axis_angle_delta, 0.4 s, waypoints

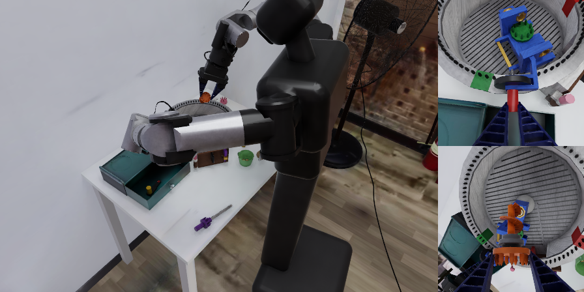R 393 -136 237, 30 21 -93, -80 -47 -37, 45. L 429 74 128, -2 -70 -71, -100 4 -1, 14. Camera -151 858 1044, 31 -65 -70, -90 -44 1

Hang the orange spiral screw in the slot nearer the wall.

right position: -2.8 4.6 -1.2; rotation: 0.63 0.77 -0.13 25.4; gripper: 0.0
left position: 0.0 0.0 0.0; gripper: 0.0
